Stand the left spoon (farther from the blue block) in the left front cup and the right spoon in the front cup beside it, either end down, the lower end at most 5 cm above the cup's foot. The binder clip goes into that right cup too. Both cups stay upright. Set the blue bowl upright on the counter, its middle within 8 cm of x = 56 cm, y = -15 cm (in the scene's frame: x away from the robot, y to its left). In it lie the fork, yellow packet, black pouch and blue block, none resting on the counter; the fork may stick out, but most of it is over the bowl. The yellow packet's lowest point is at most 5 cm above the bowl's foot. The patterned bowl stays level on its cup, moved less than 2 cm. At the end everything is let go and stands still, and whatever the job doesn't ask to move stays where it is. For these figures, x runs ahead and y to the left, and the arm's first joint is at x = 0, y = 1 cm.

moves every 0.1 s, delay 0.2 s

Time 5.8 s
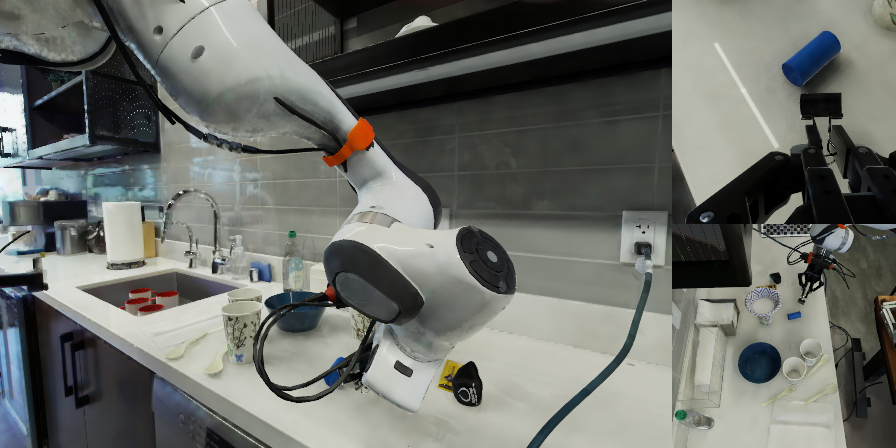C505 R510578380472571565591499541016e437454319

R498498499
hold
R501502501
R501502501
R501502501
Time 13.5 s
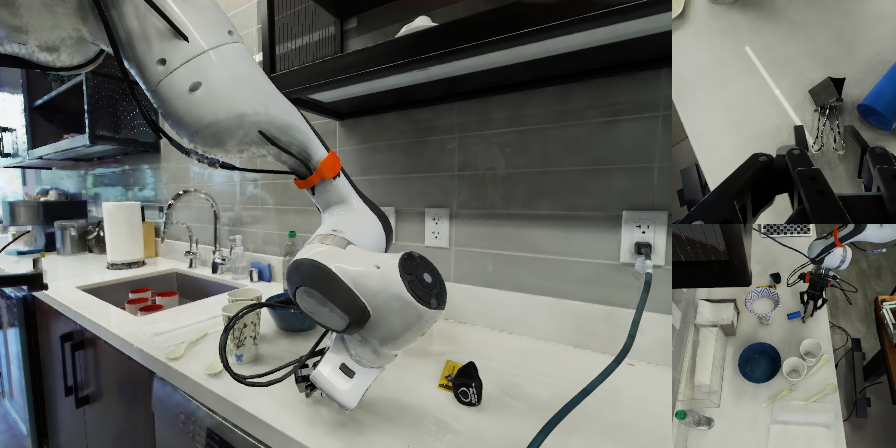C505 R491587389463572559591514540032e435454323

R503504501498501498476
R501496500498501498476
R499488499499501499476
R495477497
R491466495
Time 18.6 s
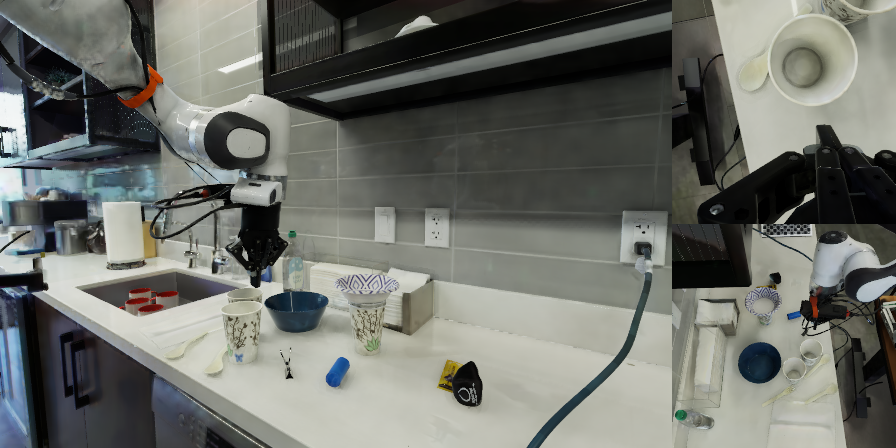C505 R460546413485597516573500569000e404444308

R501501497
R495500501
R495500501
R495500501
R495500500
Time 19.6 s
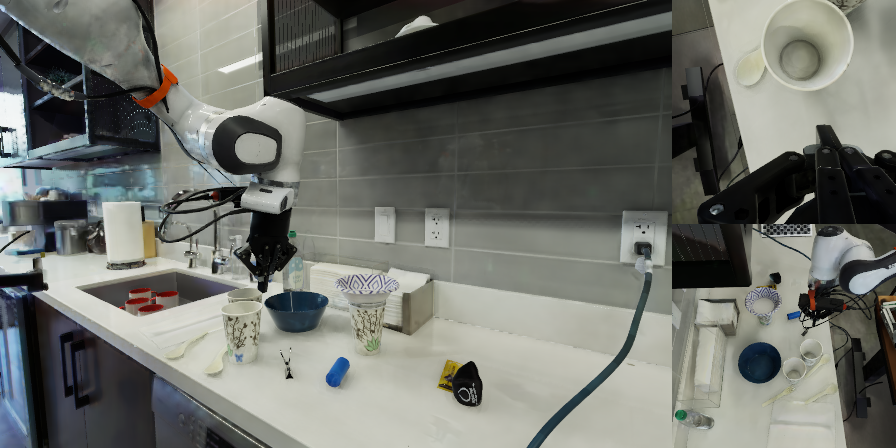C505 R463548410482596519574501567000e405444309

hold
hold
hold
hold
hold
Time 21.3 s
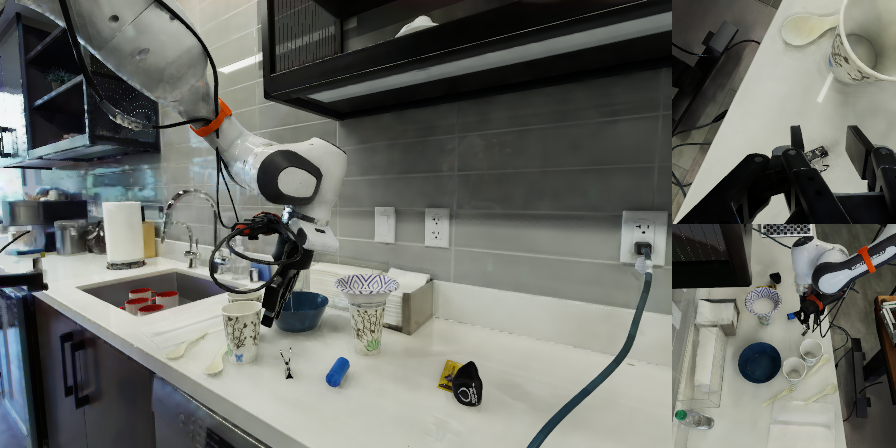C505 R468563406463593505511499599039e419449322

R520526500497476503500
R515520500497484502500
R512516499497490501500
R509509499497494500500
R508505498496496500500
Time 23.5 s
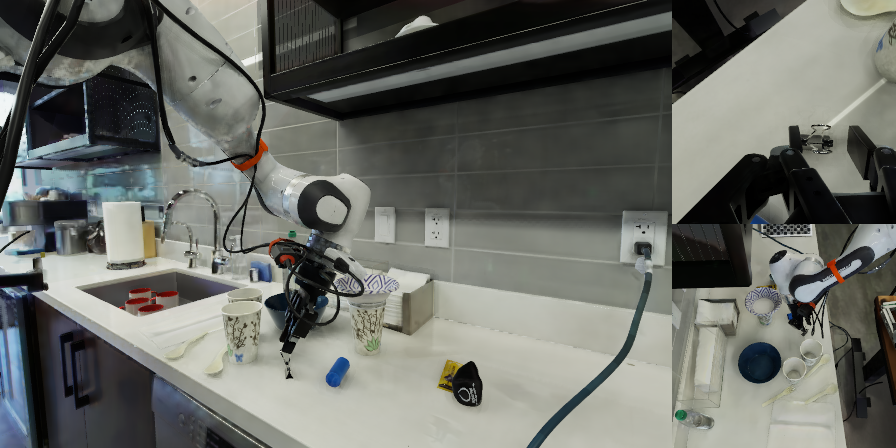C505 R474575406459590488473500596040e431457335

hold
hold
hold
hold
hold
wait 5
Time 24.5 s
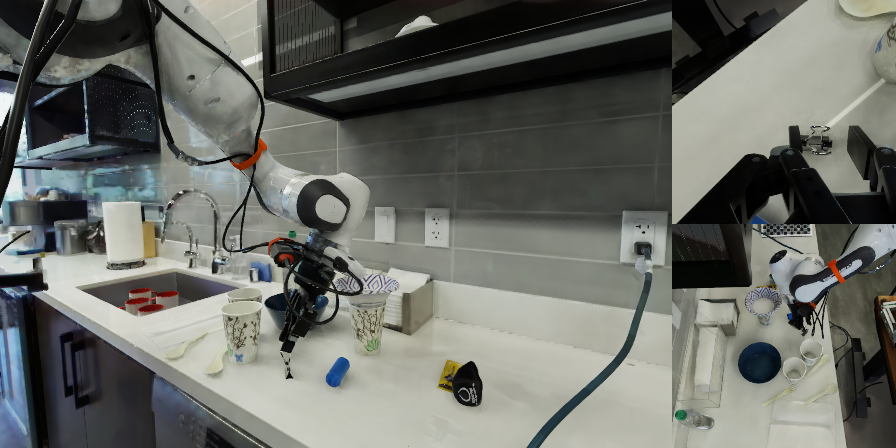C505 R474575406459590488473500596040e431457334

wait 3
R500506501500501500493
R500512501500501500493
R500516501501500500492
R501518503
R502517504
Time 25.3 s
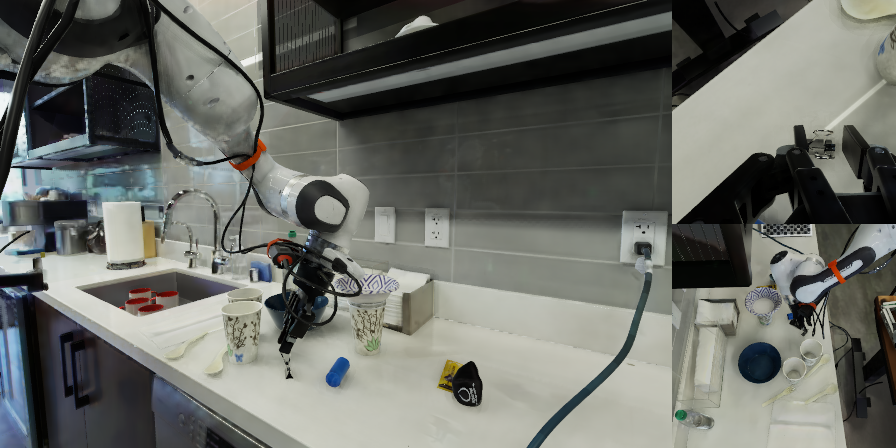C505 R474576406459590488474501596033e431457334

R503516505
R503513506
R503510506
R503508506
R503507506
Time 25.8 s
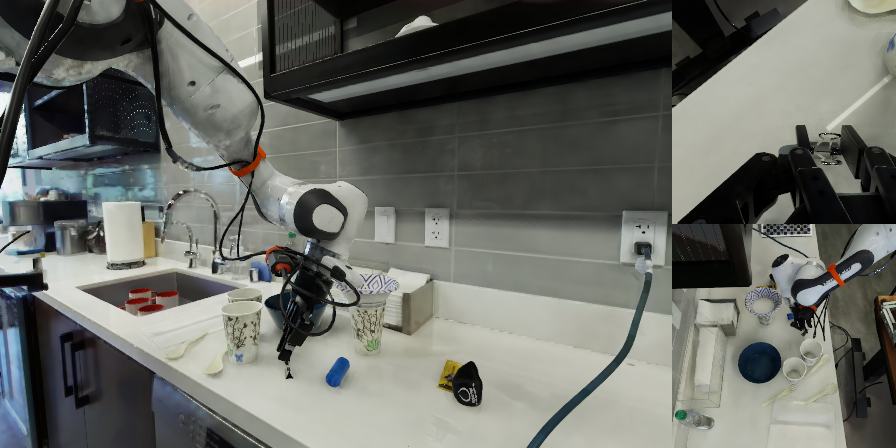C505 R473579405459590488474501597030e431457335

R502506505
R502504504
R502502503
R502500503
R502498502
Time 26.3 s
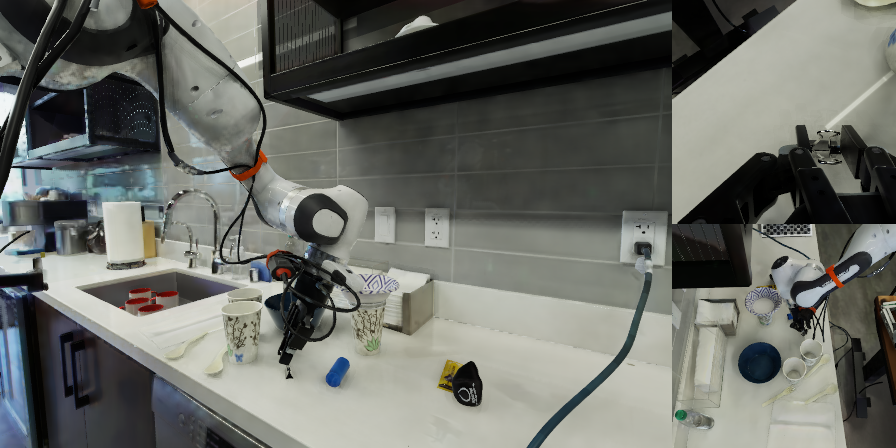C505 R473581406459591489474500597030e432458336

R502498501
hold
hold
hold
hold
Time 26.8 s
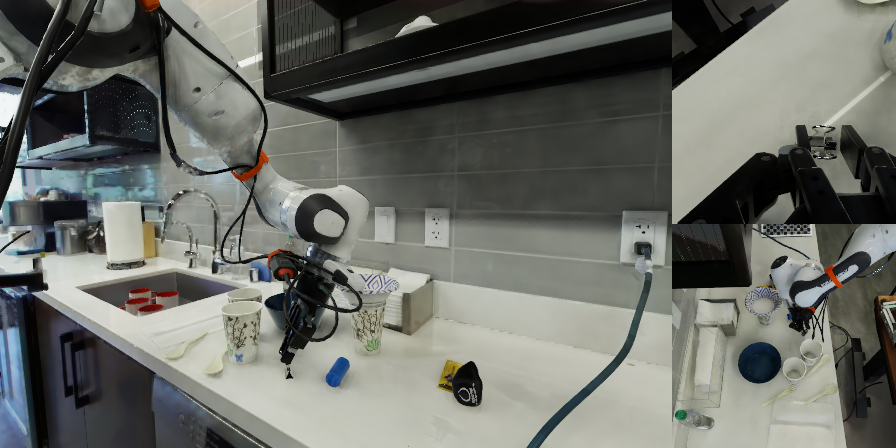C505 R474581407459591489473499596030e432458336

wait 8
R498499500
R496499500
R496499500500500500494
R496499500500500500494
R497499500
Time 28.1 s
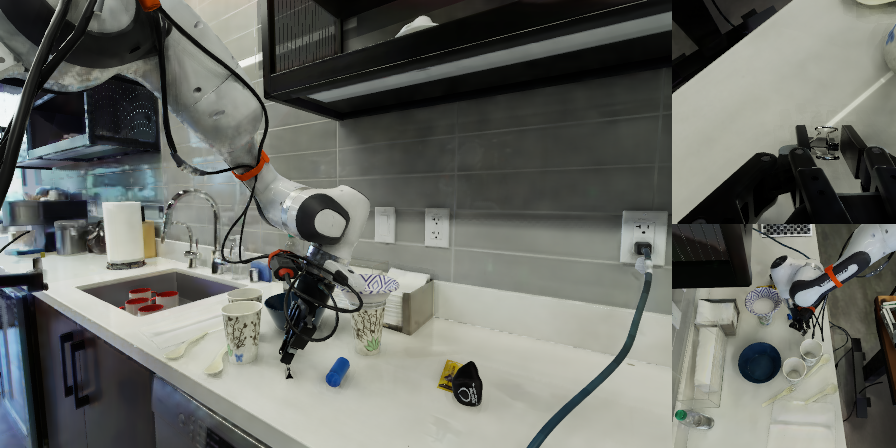C505 R474581406459590489474500596029e433458336

R497499500
R497499500
R497499500
R498499499
R498499499
R499499498
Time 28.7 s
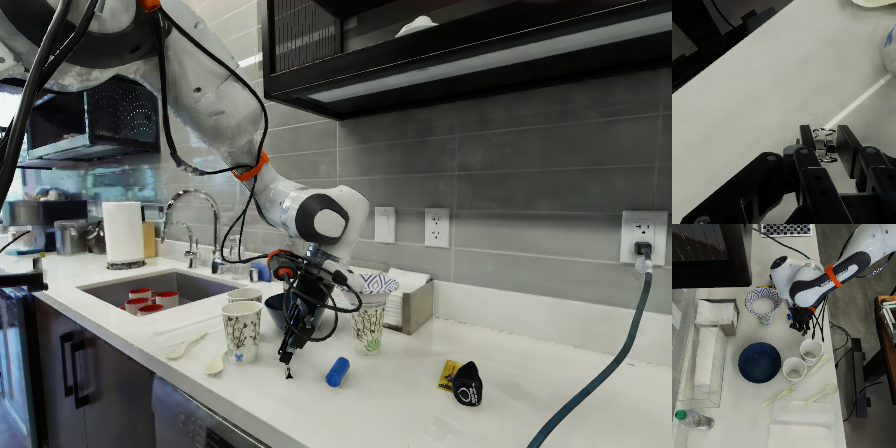C505 R474581406458590489473500596024e432458336

R499499498
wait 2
R500500499500501499476
R500500499500501499476
R501501500500501499479
R501501501500501499485
R502496501500501499485
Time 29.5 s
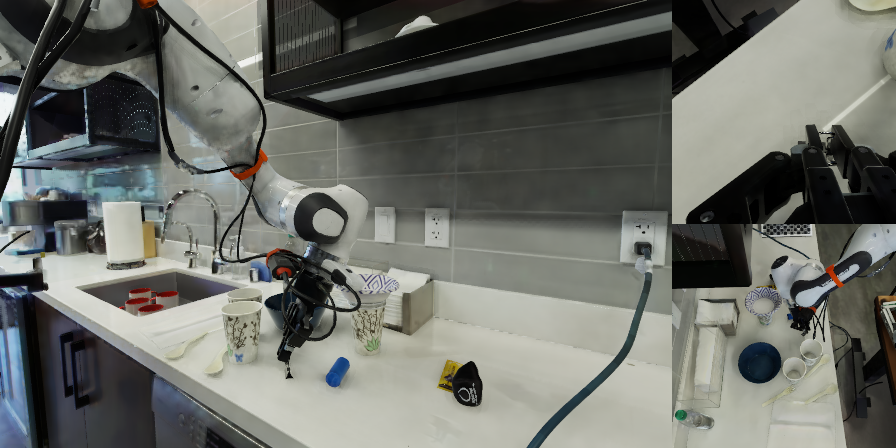C505 R473581406458590489473500596016e432458336

R502491502500501499485
R502480502
R502470502
R502466501
R503466501
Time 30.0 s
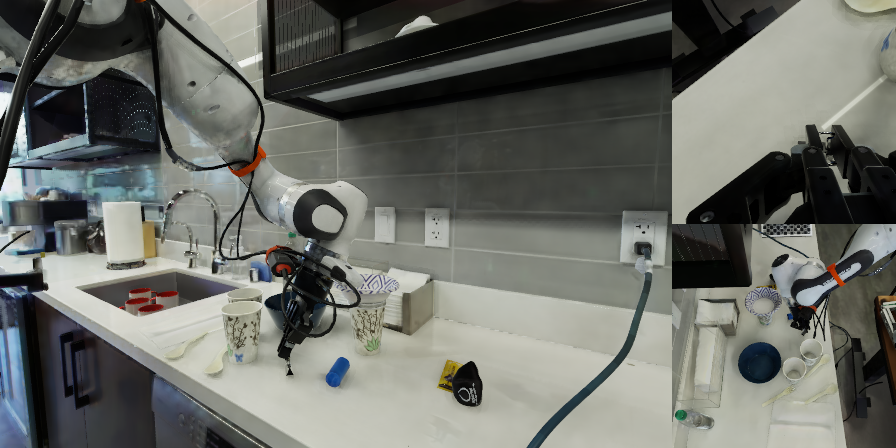C505 R473578406459591490473499596016e431457335

R503476501
R504487500
R504495500
R504499500
R504500500
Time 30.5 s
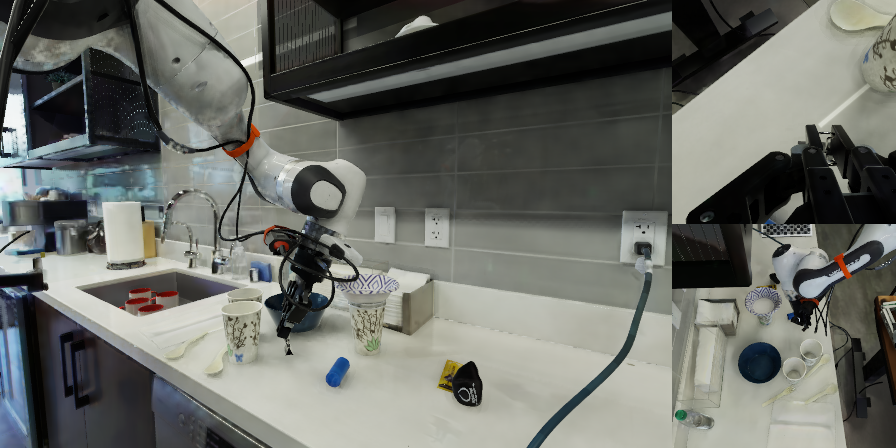C505 R473569407460591491474498596016e428454331

R504500500
R504500501
R504501502
R504502502
R503503501
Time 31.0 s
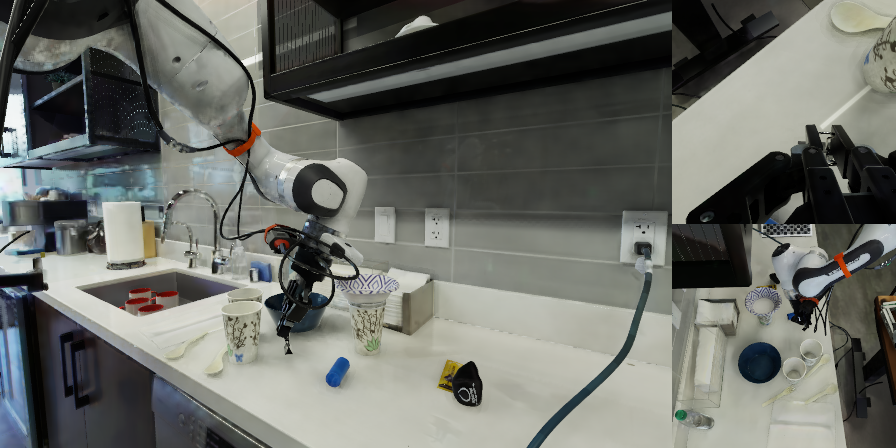C505 R473568406459591490474499597016e428454331

R502502500
hold
hold
hold
hold
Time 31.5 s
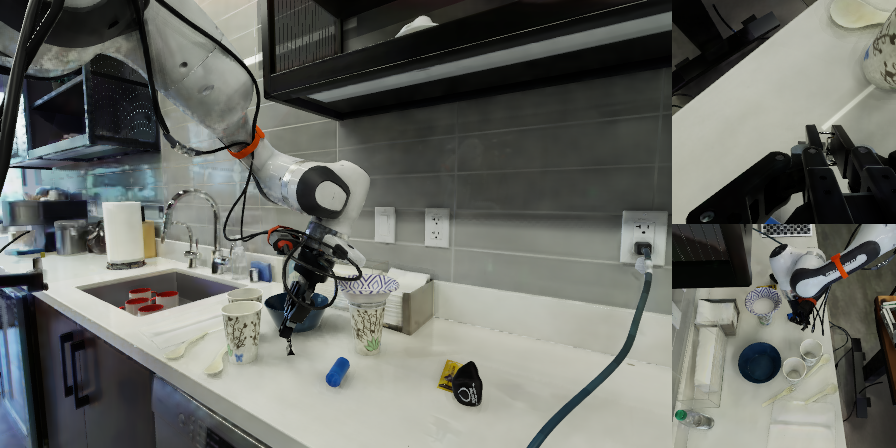C505 R474569407459590489474500597016e429455333

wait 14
R495489501500497499490
R491476503501494498490
R480454509504483494490
R470436515507474490490
R458433523510465487490
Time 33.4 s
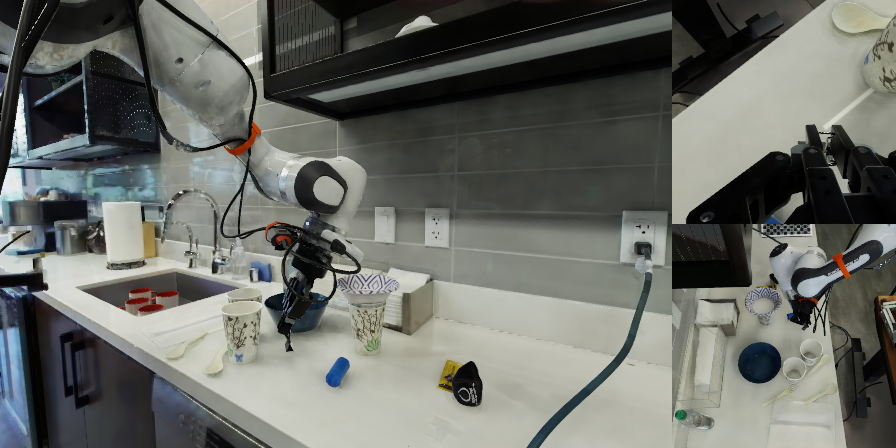C505 R473566407460591488471500596016e427454331

R450438526511460485490
R442465528510464487490
R439490529508469489490
R455516523506478493490
R473531517504485496490
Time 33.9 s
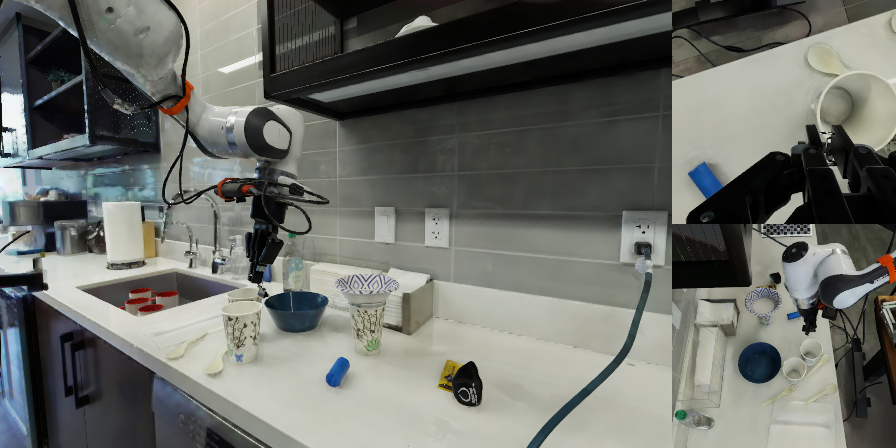C505 R456544416481597485437500578016e414448324

R492548510503491499490
R502559507502495500490
R505560506502496501490
R505557507502496501490
R505545507502496501490
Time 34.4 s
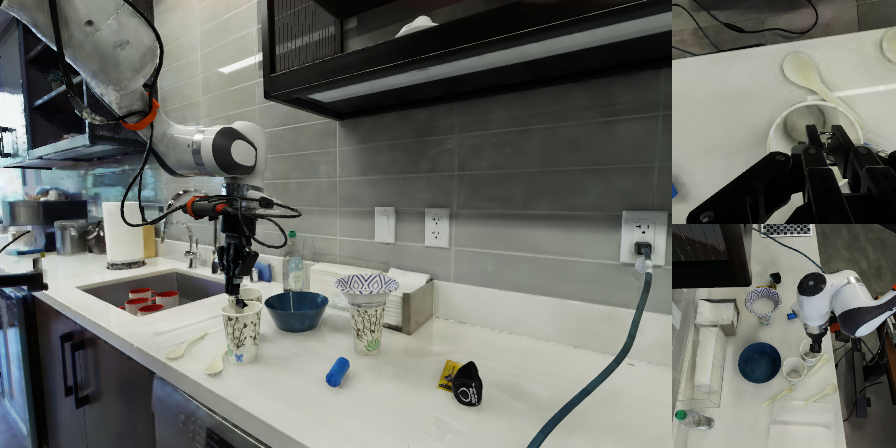C505 R445555420489598486428502569016e411447324

R505534507502497501490
R504524506502497501490
R504518505503497501490
R504513505503497501490
R504509505503497500490
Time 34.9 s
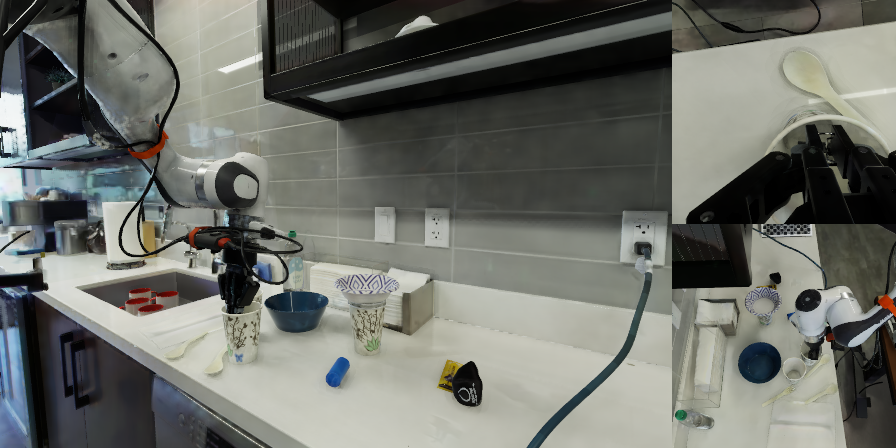C505 R445569420488598485427502569016e414449329

R505507505502497501490
R505505506502497501490
R505505506502497501490
R505505506502497501490
R504505505502498501490
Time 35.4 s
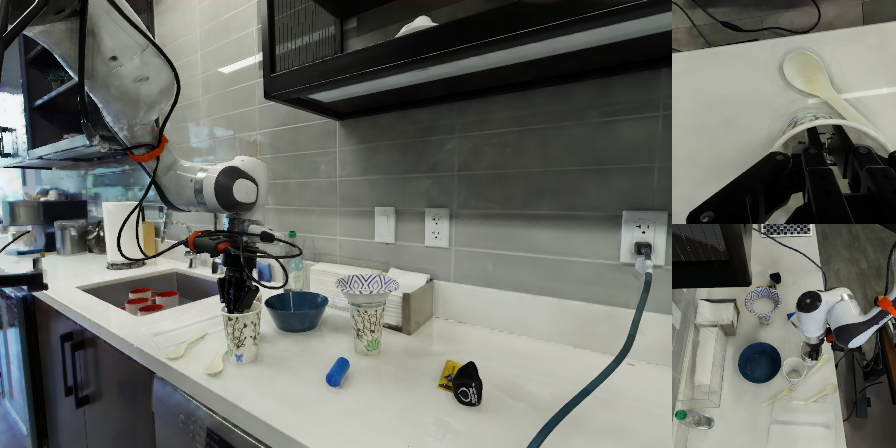C505 R445570420488598485427502569016e414449329

R503504504
R501502504
R499500503
R498499503
R498498503
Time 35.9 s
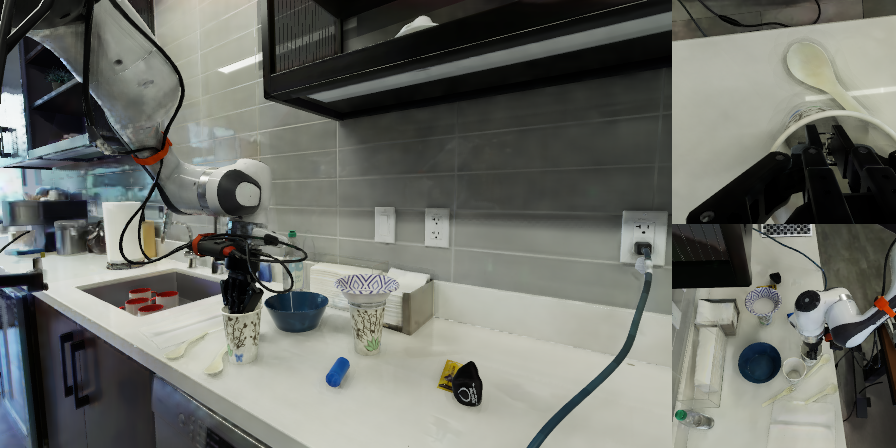C505 R446572420489598486426500567016e415450330

R498498502
R498499502
hold
hold
hold
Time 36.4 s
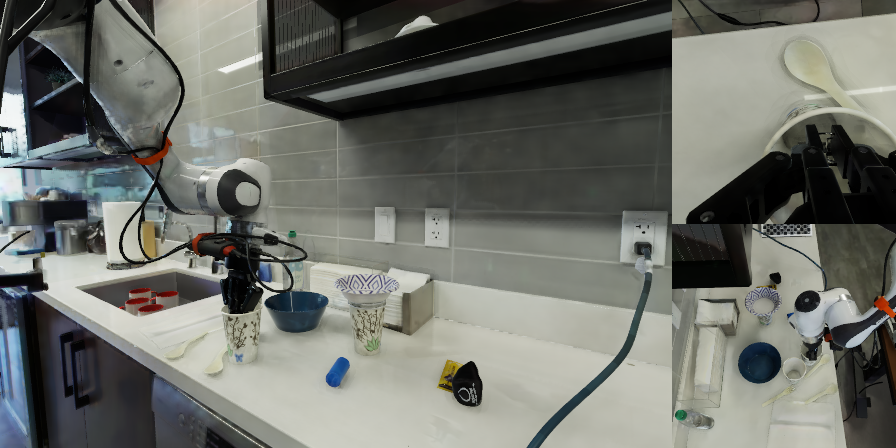C505 R446571421489598487425500567016e415450330

hold
hold
R500499499500500500514
R500499499500500500506
R500499499500500500506
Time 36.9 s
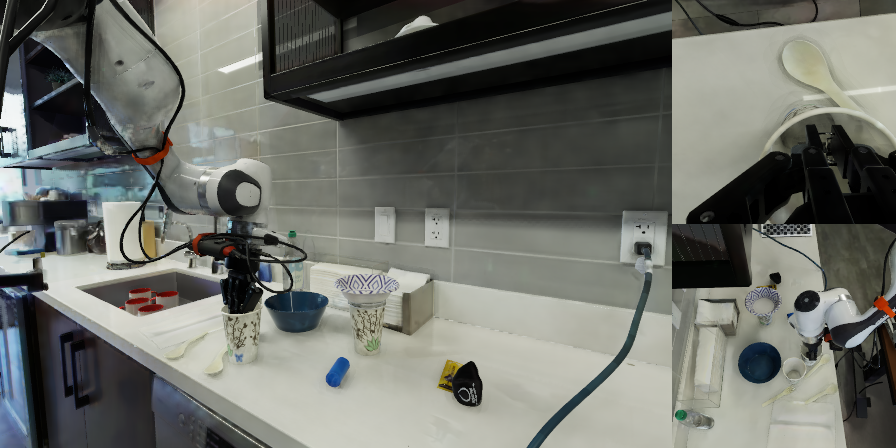C505 R446572421488598487426500567015e415450330

hold
R499500498
R499500498
R499500498
R499500498
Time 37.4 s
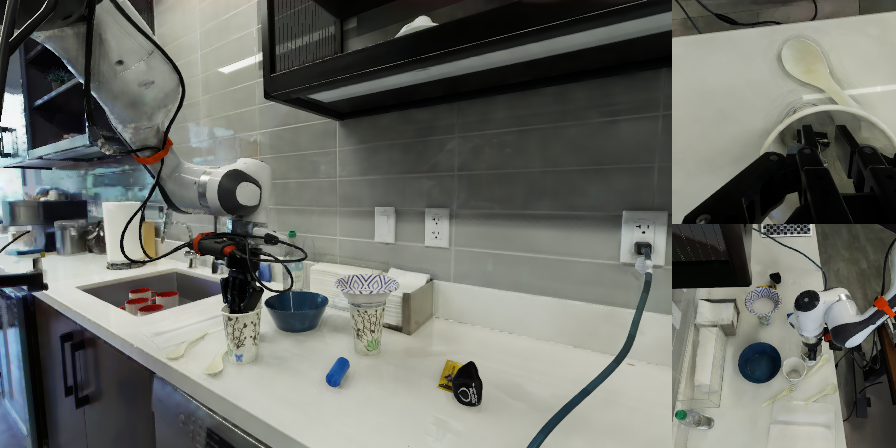C505 R446571422488598487426499567021e415450330

R499500498
R499500498
R499500498
R500491498
R500481498
R502469500
R504459503502502499500
R518455513505507500500
R532454522508513500500
R547468533514524501511
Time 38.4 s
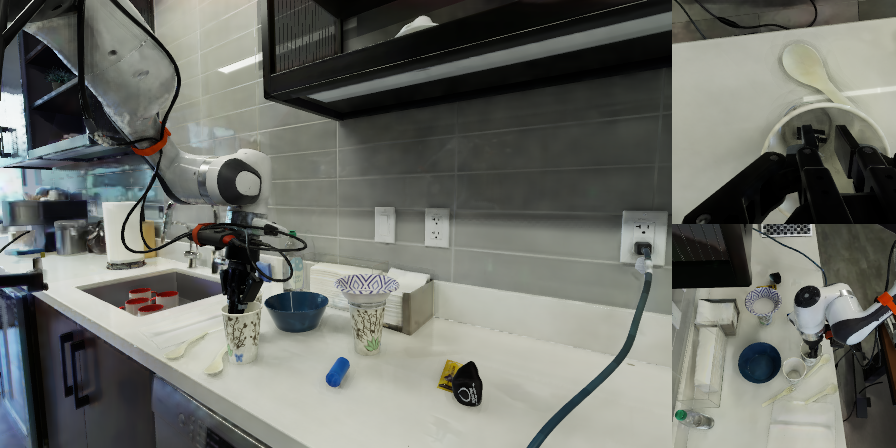C505 R446565422488598488426499568021e414449328

R557483542519534502511
R556508546523540502512
R553528548525543502500
R545541545521539502500
R540545540518535501500
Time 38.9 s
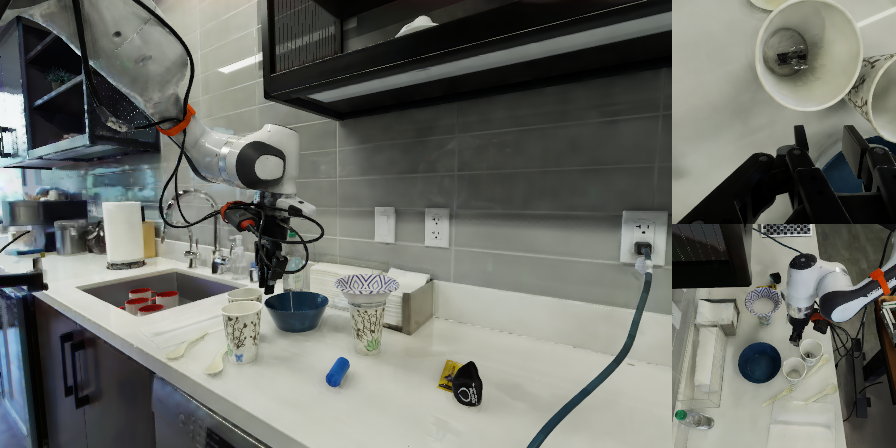C505 R462555434485598514451480585034e416449327

R530537532512525501500
R523528526508518500500
R515518519505511500500
R510510516503508499500
R506504514502505499500
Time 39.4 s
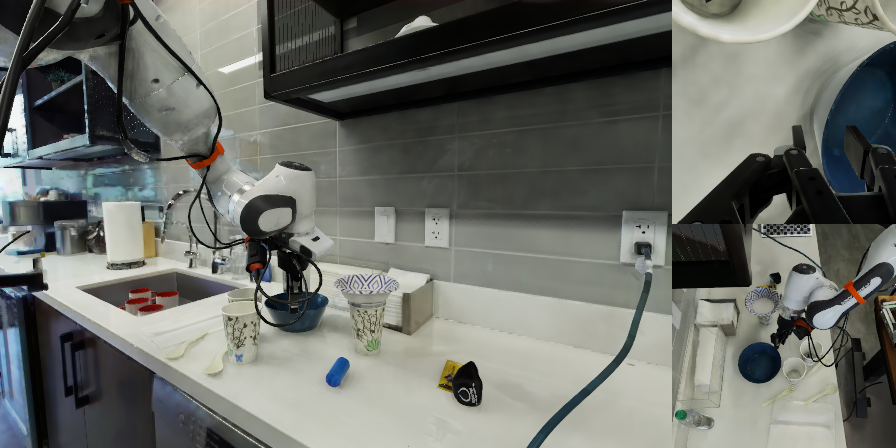C505 R474570445492593536482463591036e423454334

R505501512502504499500
R504499511502503499500
R504499509502503499500
R503499509501503499500
R503500508501503499500
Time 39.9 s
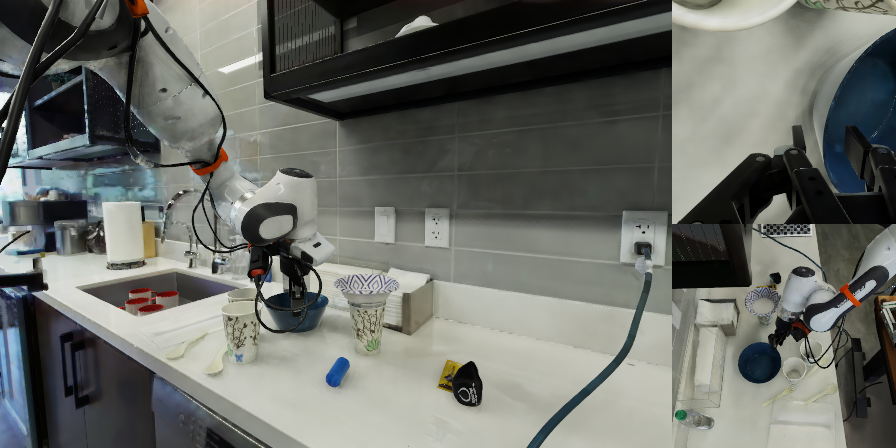C505 R476571447493592537485462591036e424455336

R503500507
R502501505
R502501503
R502501500
R502500499
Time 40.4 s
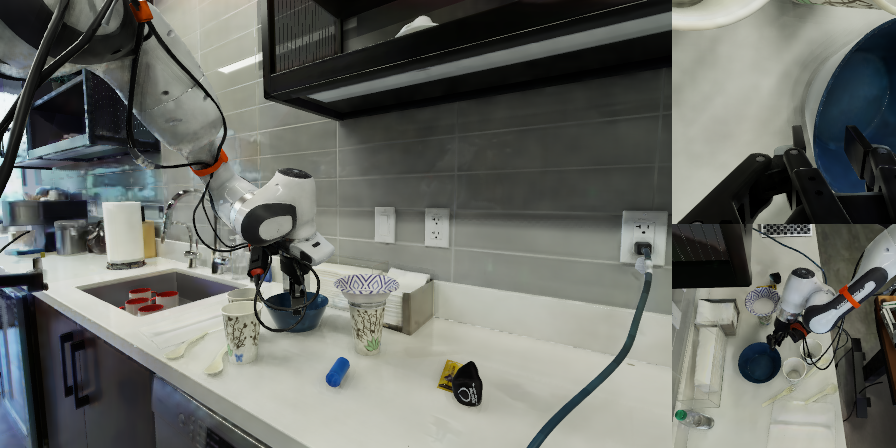C505 R476571449494592539487461591036e425455337

R502500498
R501500498
hold
hold
hold
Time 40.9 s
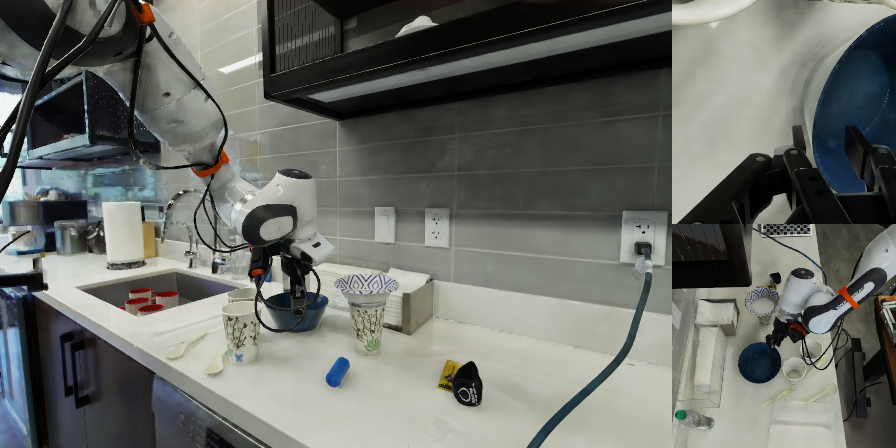C505 R477571449494592539487461591036e425456337

hold
R500509503
R500519508
R500524511
R501526513
R501521513
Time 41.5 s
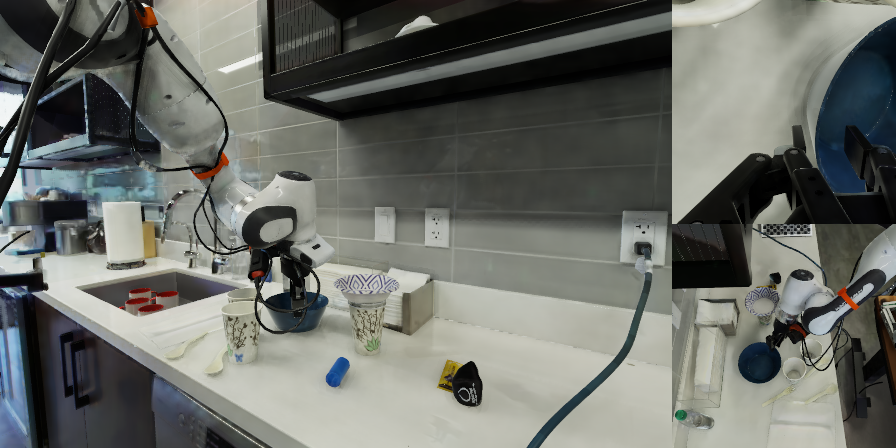C505 R476573450495592538487461591036e425456338

R502515511
R502508508501500500488
R502503506501500500488
R501501505501500500467
R501500504501500500476
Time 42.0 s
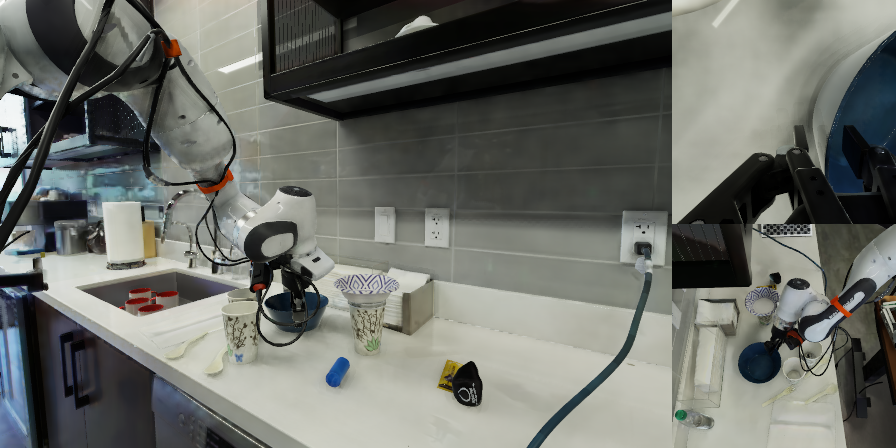C505 R476580452495593538487462592029e428460343

R500500503501500500477
R500501503501500501486
R501493502501500501495
R502485501
R503474497
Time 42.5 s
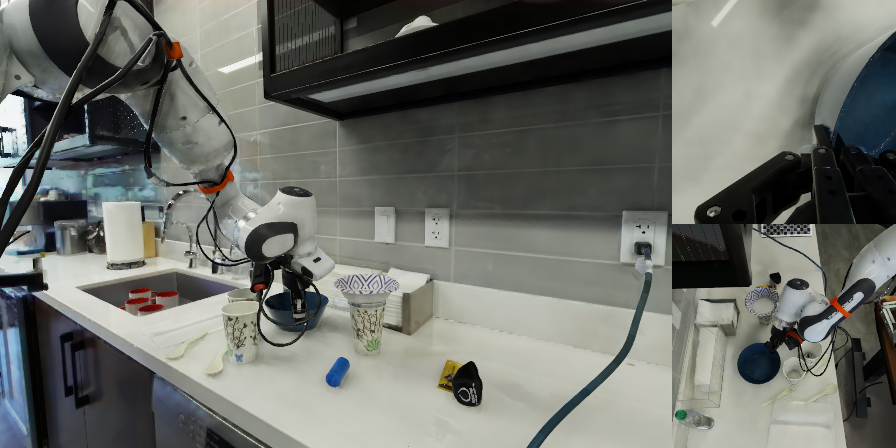C505 R477580453495592538487462591005e428460343

R504465492
R503462487
R502462483
R500471484
R498482486
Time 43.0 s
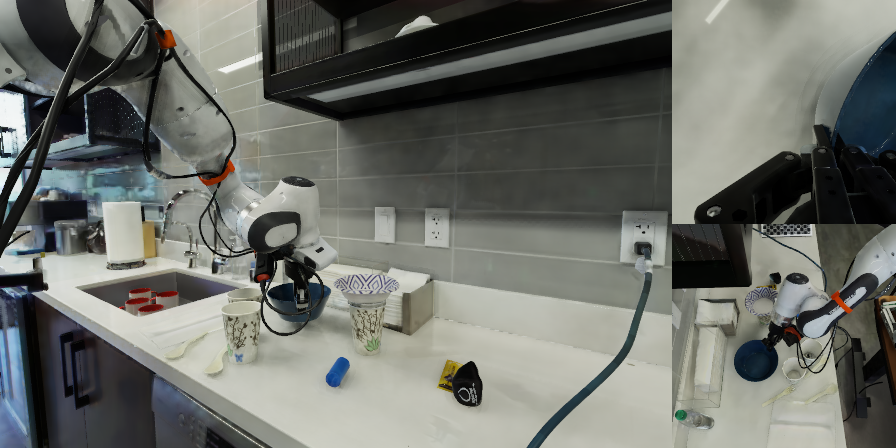C505 R479573454495592540487460591005e427458341

R497491487
R496496488
R496497488
R496497488
R497496489
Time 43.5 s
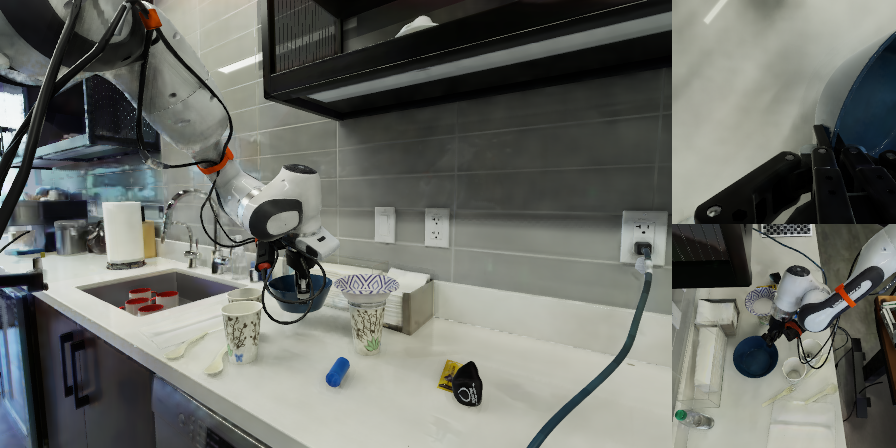C505 R479568453495591540487460591005e426456338

R498495491
R498496494
R498498498
hold
R499501502
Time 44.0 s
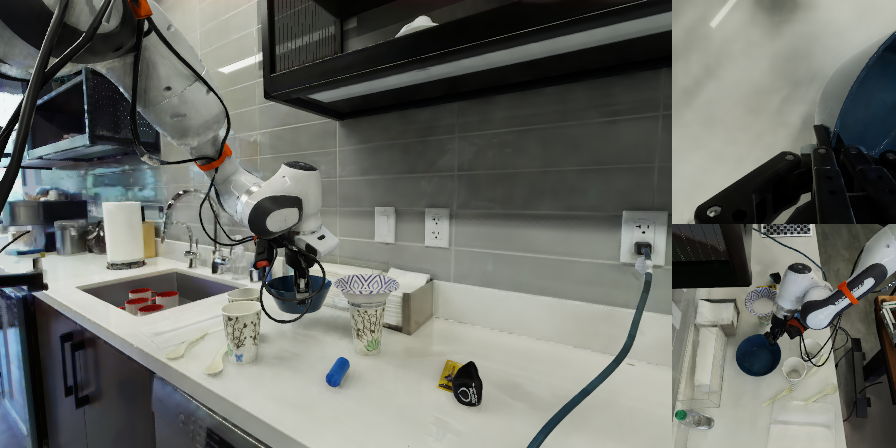C505 R479567450494592539487461591005e425455337

R500501502
R500501503
R500501503
R500501503
R500501503
R501501502
R501501502
R501501502
R501501502
R501501502
R501501502
R501501502
R501500502
R502500502
R502499502
R502499502
R501500502
hold
